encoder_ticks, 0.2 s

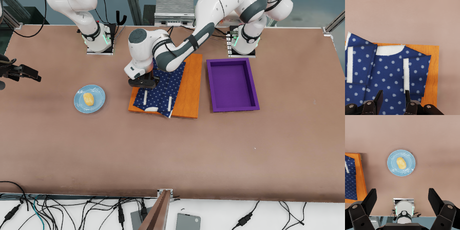R joints 3 1 -7 -93 2 87 -1, 532 -546 444, -13 5 -99, -4 -100 -4, 89. L joints -43 46 -20 -69 19 115 -62, 427 -117 191, 10 -4 -99, -8 -100 3, 40. Camera 878 33 1050, -32 -1 -95, -2 100 -1
2084,2058,1969,988,2069,3042,2034,89,1558,2566,1819,1264,2264,3356,1341,40

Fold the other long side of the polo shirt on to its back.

2084,2058,1969,988,2069,3042,2034,89,1566,2592,1808,1293,2253,3372,1370,40
